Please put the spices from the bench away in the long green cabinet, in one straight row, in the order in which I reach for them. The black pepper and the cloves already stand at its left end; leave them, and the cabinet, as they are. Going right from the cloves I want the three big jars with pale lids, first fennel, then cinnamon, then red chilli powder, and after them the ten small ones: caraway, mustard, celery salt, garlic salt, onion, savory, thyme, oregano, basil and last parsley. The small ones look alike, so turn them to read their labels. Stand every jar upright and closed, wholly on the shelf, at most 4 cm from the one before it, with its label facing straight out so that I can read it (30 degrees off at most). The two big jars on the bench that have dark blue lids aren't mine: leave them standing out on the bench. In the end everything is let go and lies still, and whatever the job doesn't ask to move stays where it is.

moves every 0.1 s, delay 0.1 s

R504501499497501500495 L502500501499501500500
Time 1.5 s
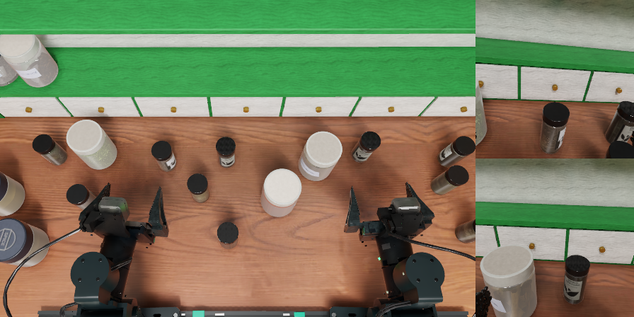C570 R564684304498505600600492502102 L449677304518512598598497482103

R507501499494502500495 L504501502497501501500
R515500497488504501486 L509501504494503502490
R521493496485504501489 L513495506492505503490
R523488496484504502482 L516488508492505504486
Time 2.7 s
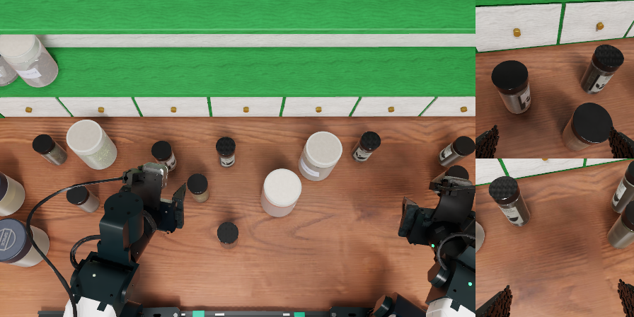C570 R588690294512569571599500483072 L466687311530558575594497465073

R533491497483498500500 L523483518493507507500
R534491497483498500500 L523483519494507507500
R537492496483498499500 L524483520494508507500
R539494495482498497500 L524485520494508507500
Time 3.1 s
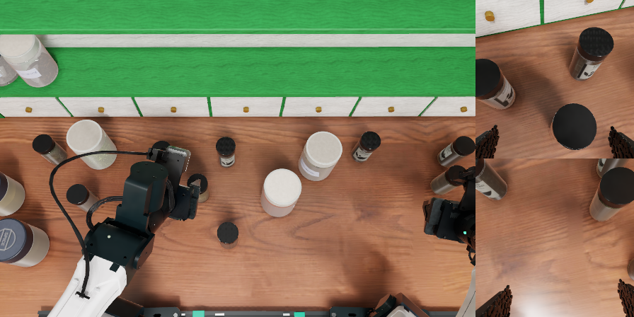C570 R597690291506585552598503483072 L473689314530573561591498458073

R540496493481497497500 L525486520494508507500
R541497492480497497500 L525488521494508507500
R542498491480497497500 L525489521495508506500
R542500491480497497500 L524492522495507506500
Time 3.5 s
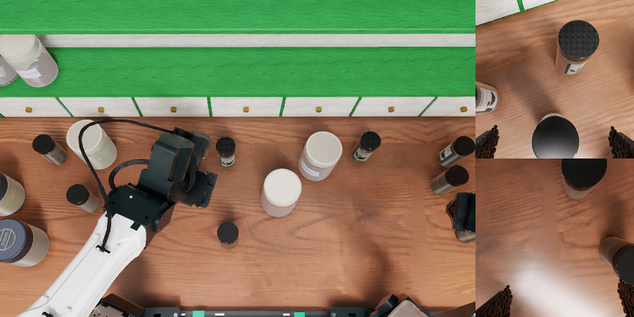C570 R608690288503595531599503484072 L480691318527584548587499451073

R541502490480497497500 L523494521496506505500
R530501492486497496500 L517492517499505503500
R526504492488498496500 L514493515501504502500
R522506493489498498500 L513494515501503501500
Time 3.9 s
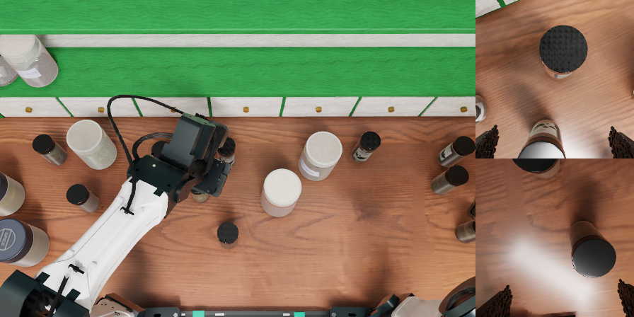C570 R617692286503599514599499487072 L485694321525588539585499448073

R522508494490499498500 L514496516501503501500
R517506494492499499500 L511495513502503501500
R513504496495500498500 L510493511503502500500
R510504498497500498500 L509492511504502500500
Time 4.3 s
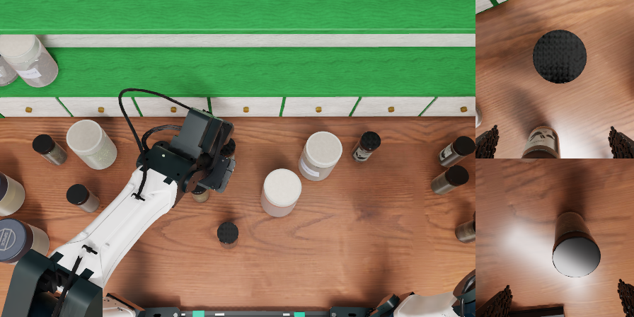C570 R621695284502600505599499488072 L487697323524590536585499447073

R508506498 L509492512504502499500
R507507498 L509492514505502499500
R506509498 L510491514505502499500
R503512496 L509492514505502499500
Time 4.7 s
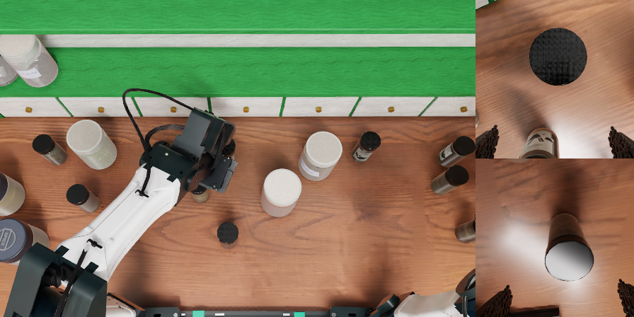C570 R623696285504600506599497488072 L487698324523591535585499447073

R502512495497500501500 L509491513505502499500
R500510494497500502500 L509489513505502499500
R501507495 L508488511505502499500
R500506495 L508487512505502499500
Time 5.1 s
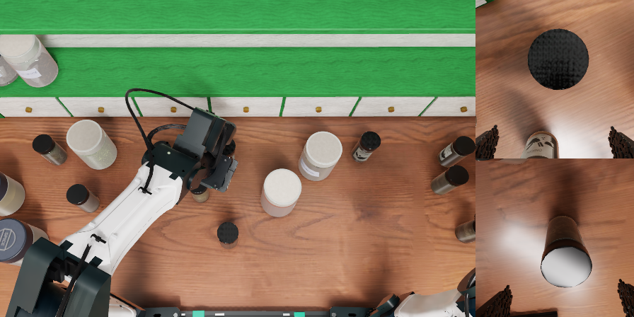C570 R623697285504600505599497488072 L487700324523591535585499447073

R501506495 L508487511506502499500
R501506495 L508487511506502499500
R500505496 L506489508504501499500
R500503498 L503493505
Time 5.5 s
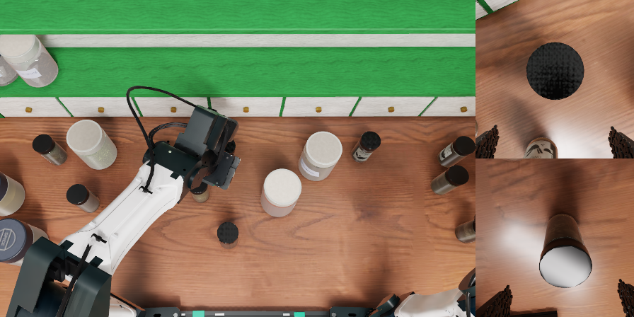C570 R623699284503600504599498488072 L489697326525589538584500446073

L501496503
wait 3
R501501500500503500500 L502503503
R501502499500507500500 L503507505
R502505499500514500500 L505515510
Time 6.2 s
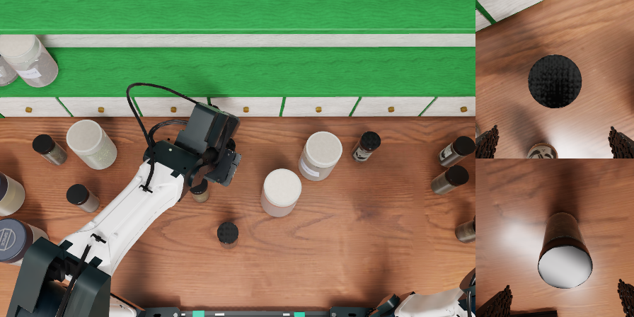C570 R624699284503600504599498487072 L490697328525588539584500446073

R502508498500521500500 L506521513
R501507498500518500500 L504517509
R500512498499516501500 L503516508
R500515500499513500500 L504514508
